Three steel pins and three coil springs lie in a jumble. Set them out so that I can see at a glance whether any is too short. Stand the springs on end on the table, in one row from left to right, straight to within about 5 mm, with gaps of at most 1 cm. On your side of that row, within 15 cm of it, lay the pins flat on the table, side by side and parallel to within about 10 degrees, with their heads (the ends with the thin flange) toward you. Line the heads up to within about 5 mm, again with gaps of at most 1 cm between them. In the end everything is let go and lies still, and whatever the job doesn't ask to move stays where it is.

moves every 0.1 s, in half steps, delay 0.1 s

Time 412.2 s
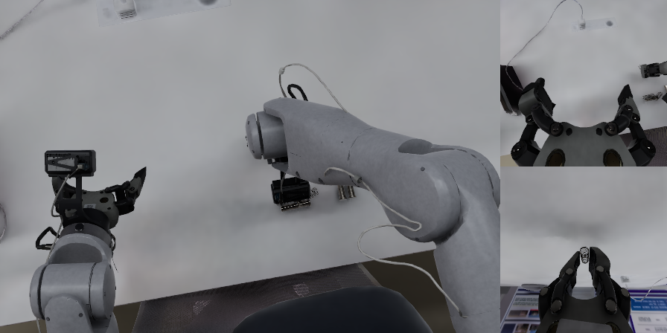C577 R505814329493599514402496483016e553692284 L437762306497560580600497506121e447758186

R518494501486536500490
R520496501486536500490
R518496501486536502490
R518496499485536504490
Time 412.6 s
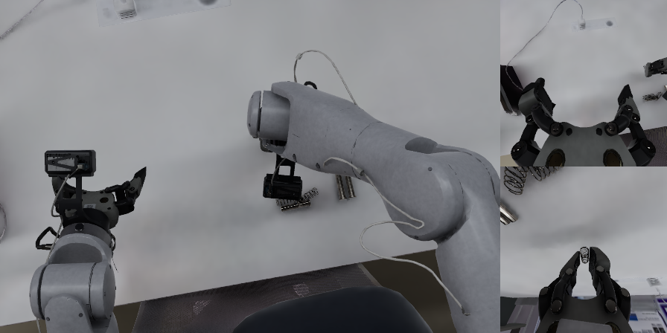C577 R508813329497600505401496510016e554694284 L437762306497560580600497506121e447758186

R520496501487536504490
R520498501487536504490
R520498501487538506490
R520498501487536508490
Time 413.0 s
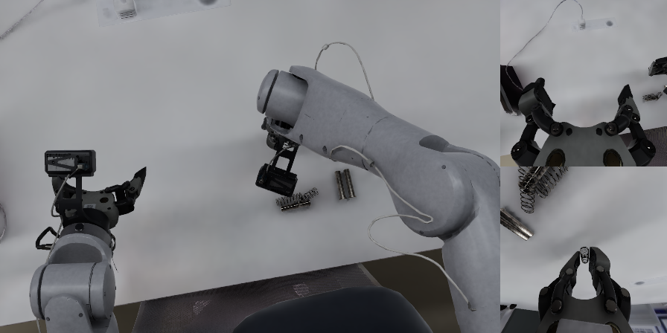C577 R511812328494600495407496536016e557696285 L437762306497560580600497506121e447758186

R522498501487536508490e514502502
R522498501487536508490e514498502
R527496506489534506490
R526496504488536510490
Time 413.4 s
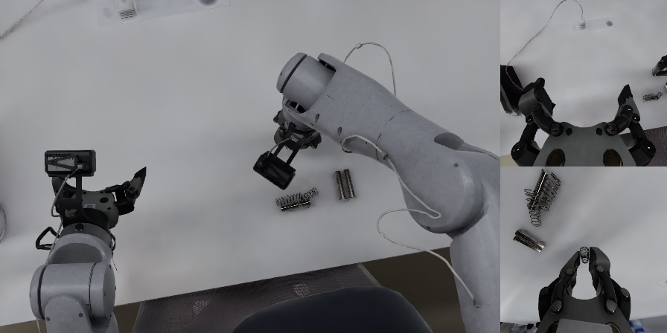C577 R513811327485598488420495560016e561697285 L437762306497560580600497506121e447758186

R524498501488536512490
R524500500488536512490e532496505
R522500499488536512490e532492503
R528498502490532513490
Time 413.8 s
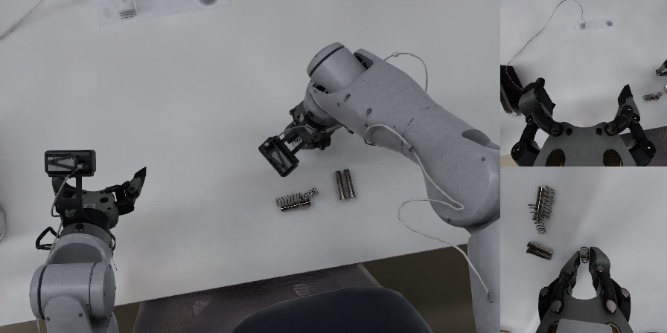C577 R516810328472595484439495579016e569698286 L437762306497560580600497506121e447758186

R526498502492534515490
R526498502491534517490
R524496500491534519490
R524498501493534521490
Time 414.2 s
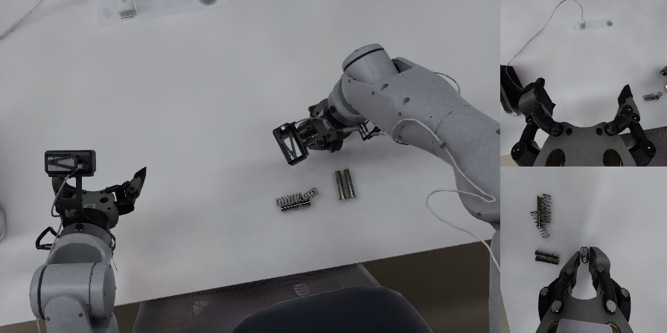C577 R519809329458590486460495592016e578697286 L437762306497560580600497506121e447758186

R524500500493532521490e550496493
R524500500493532523490e550498491
R526502500495530521490
R526502500497530524490
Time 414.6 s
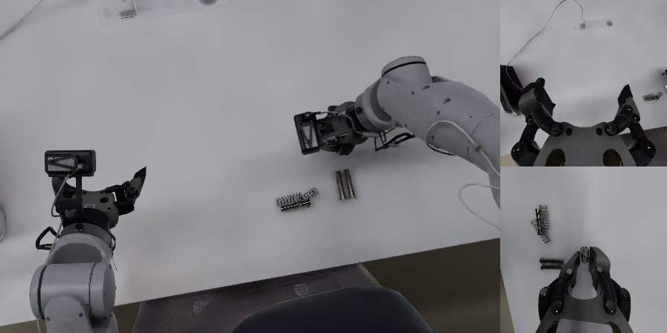C577 R522807330441581494484495599016e589697285 L437762306497560580600497506121e447758186

R525502496496530526490
R525504498498528528490
R525504498500526530490
R523508497500524530490
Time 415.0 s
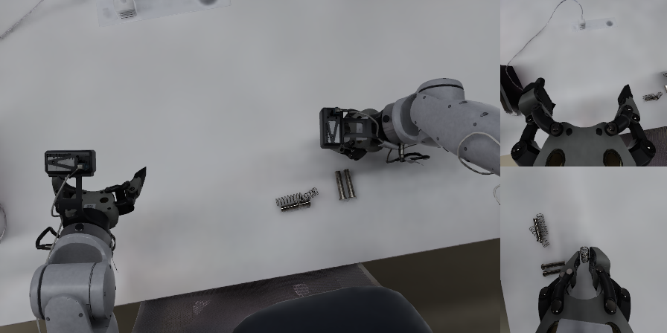C577 R526806332427567507505495600016e600701281 L437762306497560580600497506121e447758186

R523512497502524531490
R516514500503522533490
R512516500503520533490
R506518501505518533490
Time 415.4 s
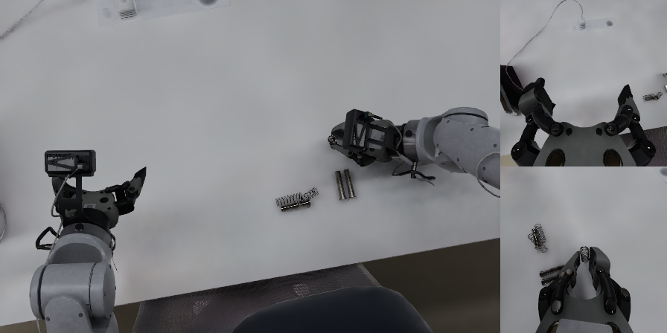C577 R529805333415548521522496598016e606709277 L437762306497560580600497506121e447758186

R500518500507518533490e500570474
R498522498504510517490e497550481
R501522494
R498508500
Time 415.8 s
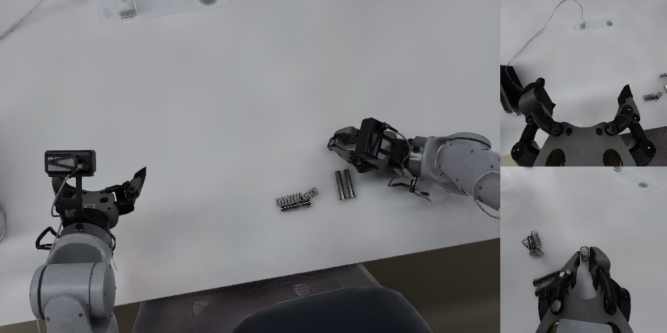C577 R530807334410532531531497595016e606719273 L437762306497560580600497506121e447758186

hold
R498500500500500500514
R500500500500500500510
R500500500500500500507
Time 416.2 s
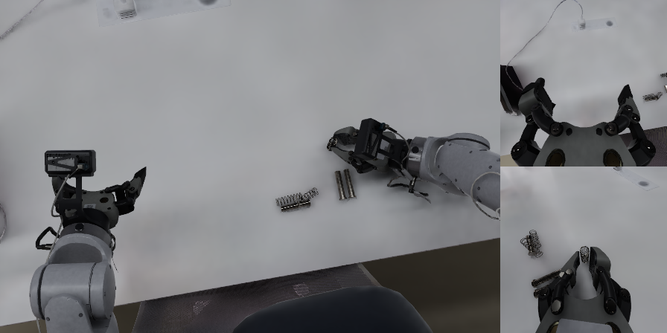C577 R530808334410532531531497595021e605720273 L437762306497560580600497506121e447758186

hold
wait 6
R523490493
R546480487
R538466487498492488500
